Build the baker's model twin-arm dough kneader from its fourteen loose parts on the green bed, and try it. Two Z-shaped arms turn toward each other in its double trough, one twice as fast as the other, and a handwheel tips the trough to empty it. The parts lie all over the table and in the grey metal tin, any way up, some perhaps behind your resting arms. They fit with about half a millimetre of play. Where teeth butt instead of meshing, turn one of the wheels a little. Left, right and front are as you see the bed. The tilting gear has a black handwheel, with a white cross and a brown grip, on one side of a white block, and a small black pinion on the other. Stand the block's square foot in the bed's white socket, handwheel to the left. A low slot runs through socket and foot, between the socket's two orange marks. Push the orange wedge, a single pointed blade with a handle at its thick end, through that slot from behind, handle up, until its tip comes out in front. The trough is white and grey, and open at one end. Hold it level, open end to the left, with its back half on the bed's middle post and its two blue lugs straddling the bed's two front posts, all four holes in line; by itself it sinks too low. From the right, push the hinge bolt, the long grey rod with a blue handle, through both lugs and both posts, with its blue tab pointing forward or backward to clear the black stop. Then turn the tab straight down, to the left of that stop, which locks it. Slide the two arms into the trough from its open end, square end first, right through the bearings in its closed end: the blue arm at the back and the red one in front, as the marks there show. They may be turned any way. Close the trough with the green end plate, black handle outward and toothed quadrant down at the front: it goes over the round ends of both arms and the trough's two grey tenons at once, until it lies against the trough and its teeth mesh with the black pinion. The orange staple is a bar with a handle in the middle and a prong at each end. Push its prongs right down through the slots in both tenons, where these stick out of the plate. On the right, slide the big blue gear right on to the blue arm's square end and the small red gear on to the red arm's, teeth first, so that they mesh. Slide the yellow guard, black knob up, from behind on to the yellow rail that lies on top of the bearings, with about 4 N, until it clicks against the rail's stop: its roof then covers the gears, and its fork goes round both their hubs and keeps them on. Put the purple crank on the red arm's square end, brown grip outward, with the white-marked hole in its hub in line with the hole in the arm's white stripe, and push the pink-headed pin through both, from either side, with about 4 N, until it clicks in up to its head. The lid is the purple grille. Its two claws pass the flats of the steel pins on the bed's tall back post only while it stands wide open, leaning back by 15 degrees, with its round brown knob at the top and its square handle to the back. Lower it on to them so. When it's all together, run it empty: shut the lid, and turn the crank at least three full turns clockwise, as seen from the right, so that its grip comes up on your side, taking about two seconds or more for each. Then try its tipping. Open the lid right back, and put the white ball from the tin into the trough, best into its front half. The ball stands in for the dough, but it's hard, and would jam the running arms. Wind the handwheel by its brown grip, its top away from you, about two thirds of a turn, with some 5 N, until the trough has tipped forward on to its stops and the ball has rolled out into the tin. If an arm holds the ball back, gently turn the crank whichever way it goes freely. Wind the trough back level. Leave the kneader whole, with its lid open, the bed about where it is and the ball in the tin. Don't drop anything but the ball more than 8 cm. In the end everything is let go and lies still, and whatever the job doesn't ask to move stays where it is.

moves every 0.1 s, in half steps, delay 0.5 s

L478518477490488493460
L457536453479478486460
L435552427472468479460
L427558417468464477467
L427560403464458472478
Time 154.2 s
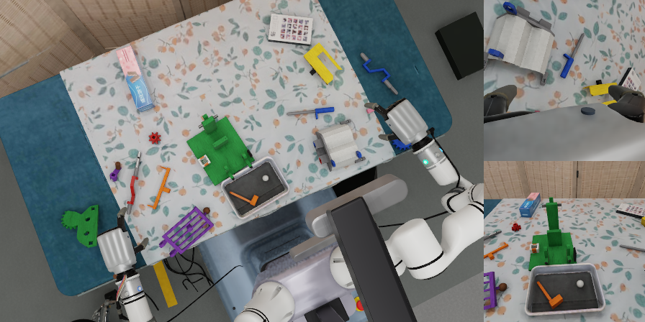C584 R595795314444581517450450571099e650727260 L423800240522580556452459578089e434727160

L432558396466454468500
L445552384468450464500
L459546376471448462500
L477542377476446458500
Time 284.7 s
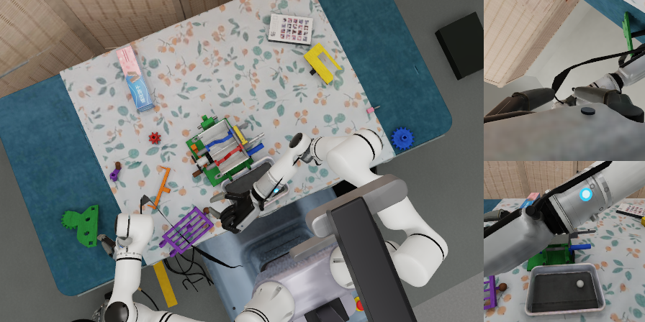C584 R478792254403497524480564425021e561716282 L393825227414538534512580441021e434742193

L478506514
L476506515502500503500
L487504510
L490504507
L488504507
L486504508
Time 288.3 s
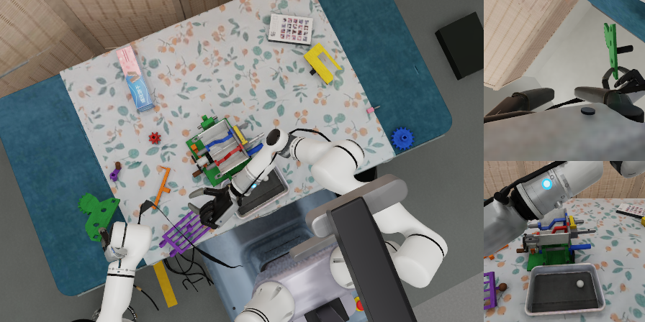C584 R464792257403498524480564425021e553722277 L403802238445548569489577437008e431725188

L609468551479530466497
L597478545480524470497
L585484539482520473497
L548492521489510486497e528486544
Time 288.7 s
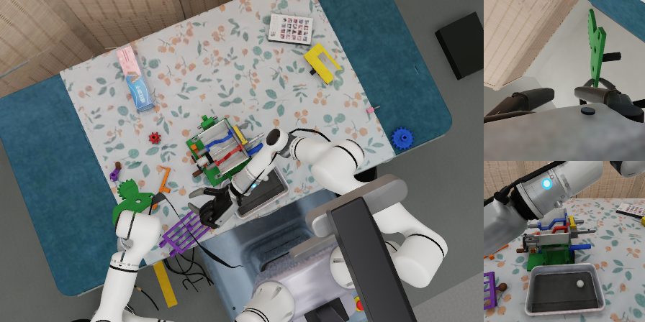C584 R464792257403498524480564425021e553722277 L425791248482566573479570432008e433717197

L518498507496502495497e511486514
hold
hold
hold
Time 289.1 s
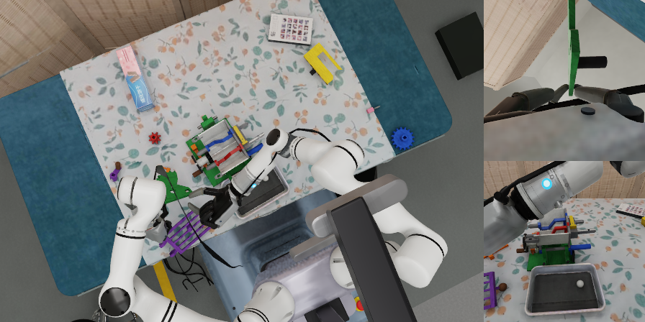C584 R464792257403498524480564425021e553722277 L444786257511576564480565426008e439715211

R486500505
R473502508500500503500
R470502507502500506500
R487504502
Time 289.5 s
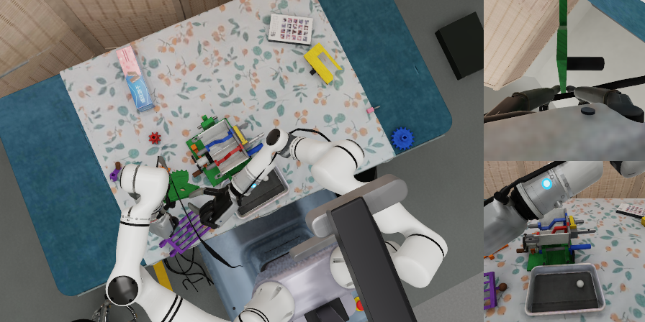C584 R463791258403498524480563425021e552723276 L446786258513577562481564425008e442714215

R490502503
R485500504
R485500504
R487502502
R488502501
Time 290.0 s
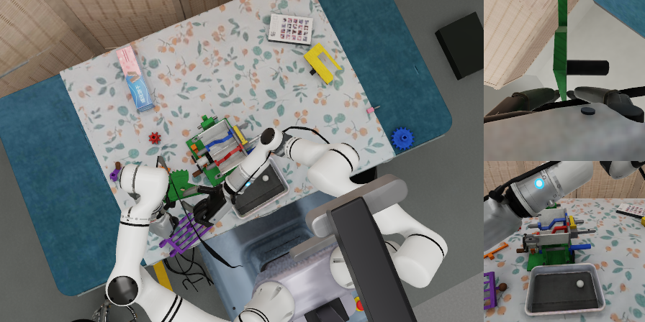C584 R459792259403495524479564426021e551726275 L446786258513577563481564425008e442713215

R488502501
R490502500
R496502501
hold
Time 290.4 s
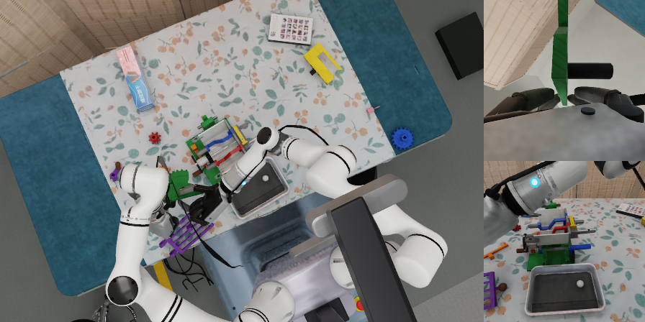C584 R456791260403495524478563426021e550728274 L446786258513577563481564425008e442713215

R502502499502500499476
R502502499502500499476
R501500502500500500494
hold
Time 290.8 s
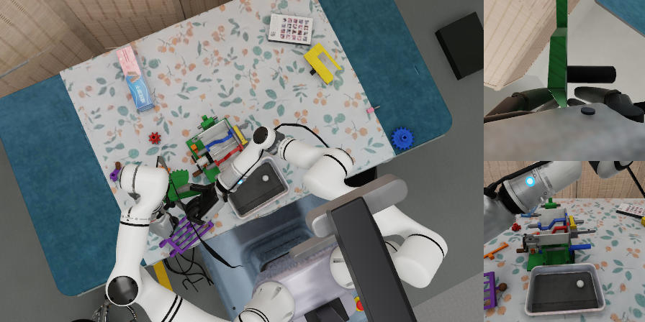C584 R454791260403495524478563426021e549730273 L447786258513577563481564425008e442713215

hold
hold
hold
hold
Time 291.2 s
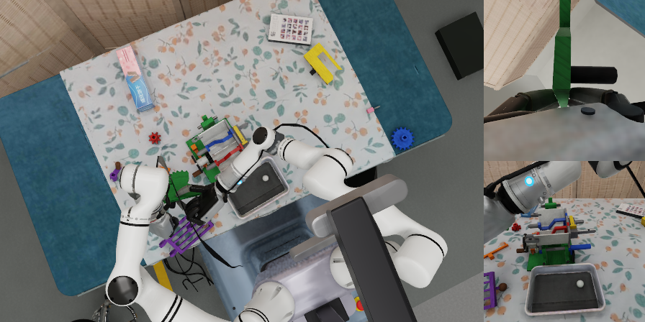C584 R454791260403495524478564426007e549729273 L447786258513577562481564425008e442713215

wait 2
L500500500500500500522
L500500500500500500522
L500500500500500500513
R497498502
R497498502
hold
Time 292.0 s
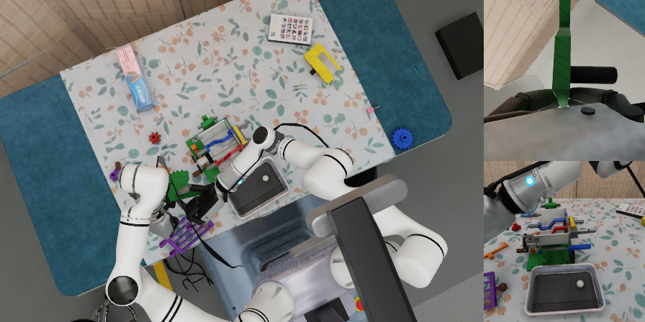C584 R454792260403495524479563426007e549730273 L447786258513577563481564426013e442713215

hold
hold
hold
hold
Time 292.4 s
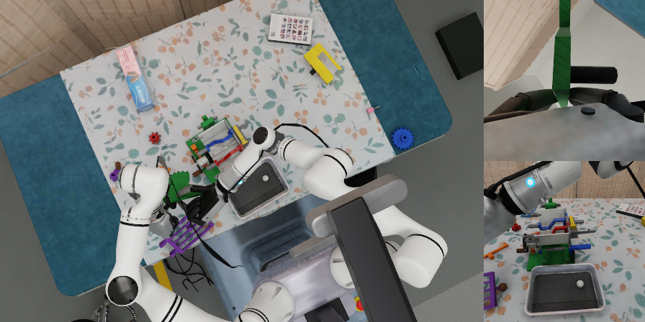C584 R455792260403496524479563426007e549730273 L446786258513577563481564426019e442713215

hold
L497480482
L492462466
L487452457
L490452457498500501500e495444461
L495470474e500456477
L498490494
hold
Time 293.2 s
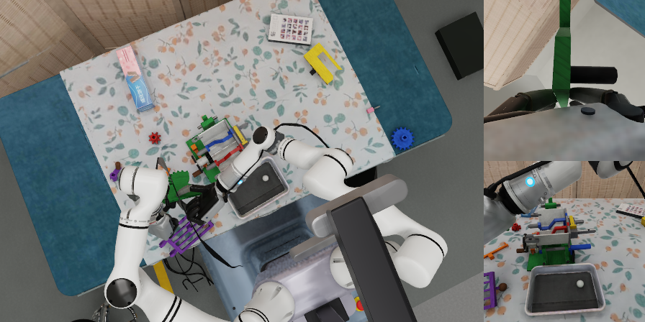C584 R454792260403495524479563426007e549730273 L446782255513577563481564426019e441711213

hold
hold
R521508502489510498497 L502504489501486502509
R541514504476522495497 L505506476502470503509
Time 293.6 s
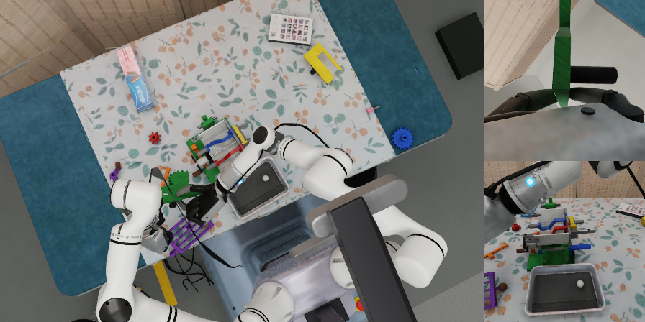C584 R454792260403495524479563426007e550729274 L445776249513578562481563425019e440704207

R547520512467530492497 L508506464502460503506
R538518521464536492497 L508504461502456503500e494472459
R529522528457542490497 L509506453504450505500e495466451
R522524533452546489497 L509508448505442506500
R519522536451548492497 L511510444504440505500
R520524533451546492497 L512510446505438506500
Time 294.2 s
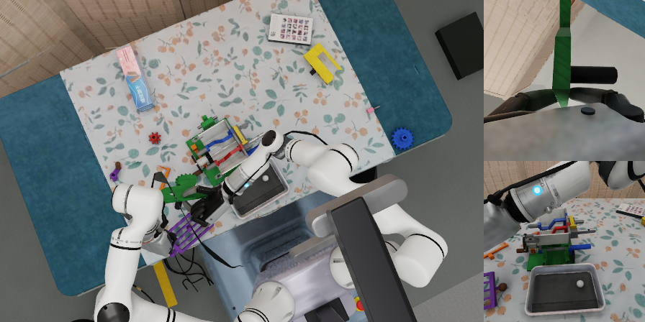C584 R460794260407502536471554421007e554728277 L445777246498577564493564423025e439703203

R518526531450546490497 L511508452504446505500
R518528531450546490497 L510506460505454504500
R515530534454542492497 L506506465505458504500
R509532536460538493497 L506506468504462505500
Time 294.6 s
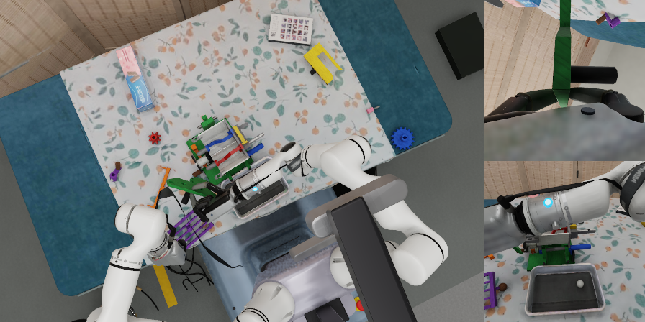C584 R465799267423522559448531420007e561731282 L447779235469575559522566428025e438698194

R500536540465532494497 L502502483502480503500
R495538544468528494497 L502500496
R497522530485516496497
R499504508
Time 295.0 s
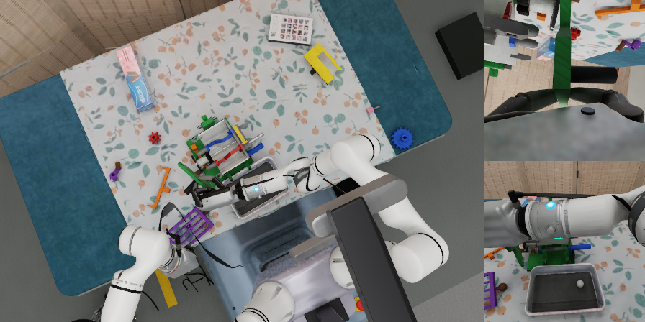C584 R468804274445549568426510434007e567737285 L448780226447572545543569441025e438694185

R499500496
hold
hold
hold
